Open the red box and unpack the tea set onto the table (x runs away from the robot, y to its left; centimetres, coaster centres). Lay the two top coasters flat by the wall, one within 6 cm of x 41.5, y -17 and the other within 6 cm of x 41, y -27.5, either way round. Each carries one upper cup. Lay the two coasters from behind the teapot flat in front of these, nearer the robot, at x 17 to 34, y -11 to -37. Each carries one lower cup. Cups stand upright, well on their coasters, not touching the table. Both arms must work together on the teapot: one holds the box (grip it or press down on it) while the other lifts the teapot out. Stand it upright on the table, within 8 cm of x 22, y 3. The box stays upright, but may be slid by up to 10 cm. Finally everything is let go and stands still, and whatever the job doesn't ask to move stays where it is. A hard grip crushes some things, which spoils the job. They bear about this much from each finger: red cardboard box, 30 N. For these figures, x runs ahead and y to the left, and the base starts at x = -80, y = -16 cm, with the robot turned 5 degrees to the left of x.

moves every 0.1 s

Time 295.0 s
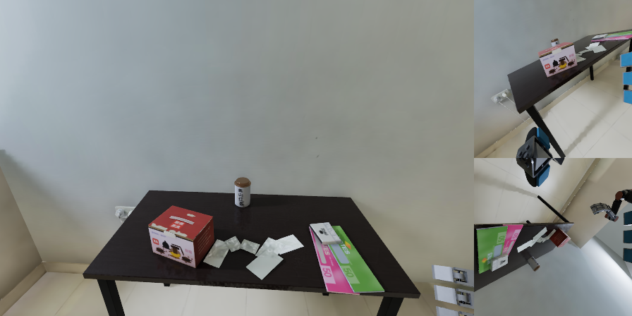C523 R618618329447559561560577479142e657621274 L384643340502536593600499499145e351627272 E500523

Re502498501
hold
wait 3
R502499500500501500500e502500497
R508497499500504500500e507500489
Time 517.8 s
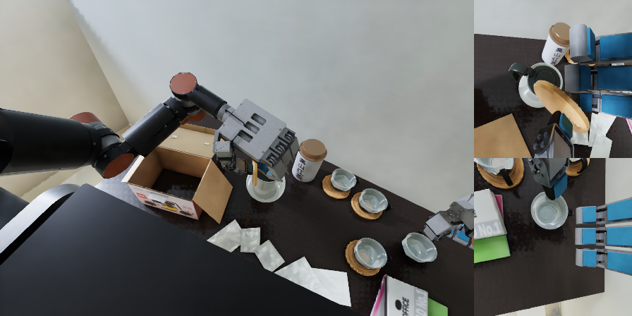C552 R629645301487598483405483474029e640548253 L514623335516595526598489482000e423610336 E524552

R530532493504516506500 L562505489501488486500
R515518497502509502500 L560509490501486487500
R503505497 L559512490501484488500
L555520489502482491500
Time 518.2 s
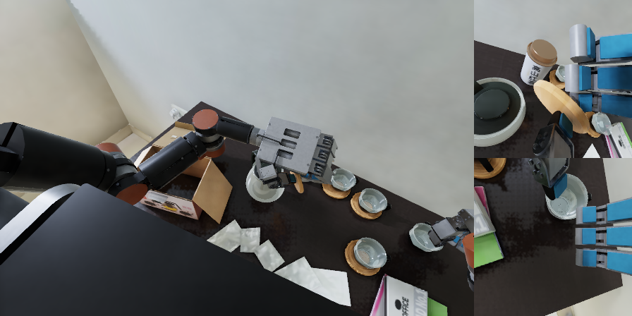C552 R636653300481597489403479488029e643556252 L545628332529589537594467507000e434619317 E524552

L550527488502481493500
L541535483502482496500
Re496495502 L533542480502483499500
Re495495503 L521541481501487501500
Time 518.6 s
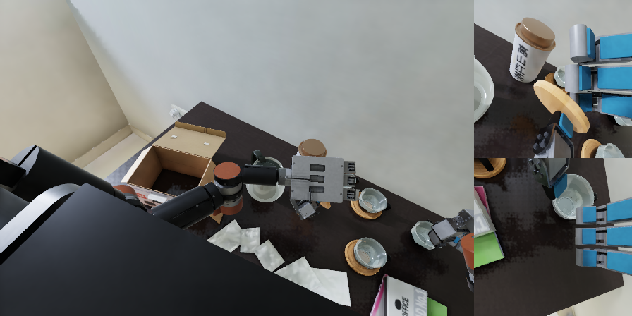C552 R636653299481597489403479488029e642556253 L562644326521584549587461530000e441623295 E524552

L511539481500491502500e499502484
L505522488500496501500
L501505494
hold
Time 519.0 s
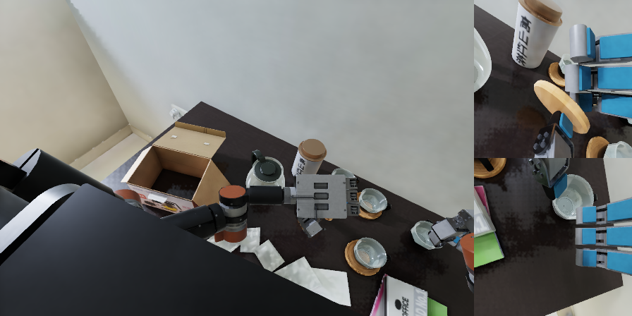C552 R636653299481597489403479488029e642555253 L564652322517585550585462536000e441624291 E524552

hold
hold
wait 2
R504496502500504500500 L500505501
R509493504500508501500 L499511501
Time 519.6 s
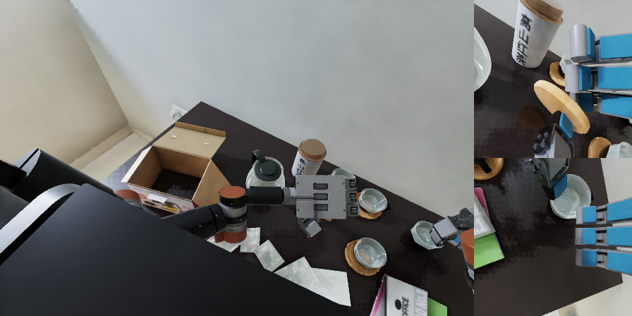C552 R637653300481597489403479490029e642555253 L564653323517585550585462535000e442623291 E524552

R513498507501513501500 L499512500
R516503508500517500500 L499512499
R515505507499517500500 L500504499500499501526
R515505508500516500500 L501496500499498501526
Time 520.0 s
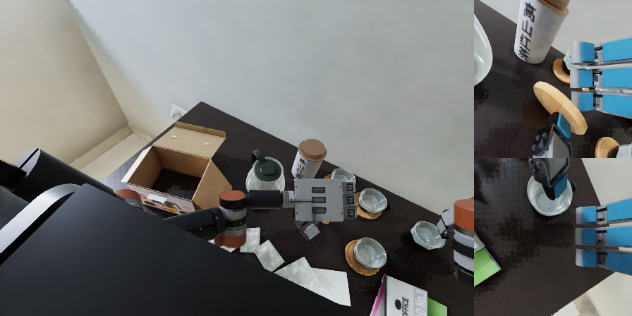C552 R644653303478597494403479513029e641558254 L563657323516585550585462536011e442623291 E524552

R508503504500509500500 L492498501497495501523
L482503503495491502511
L479508500495491503517e480512493
L480510498496493502514e481511494
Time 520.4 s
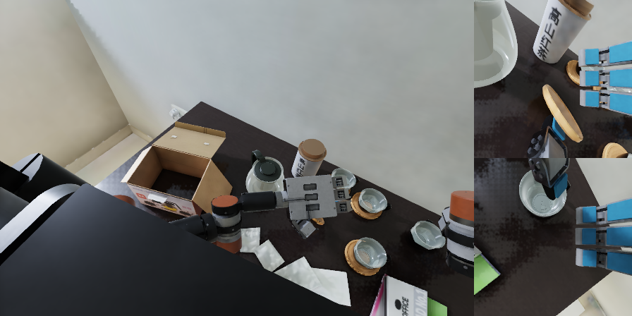C552 R646654304478597496404479521029e640560254 L556658324507589546581468549042e435628288 E524552

L484514493498497501516
L486516491499499500512
L487516491500500500506
L488516492
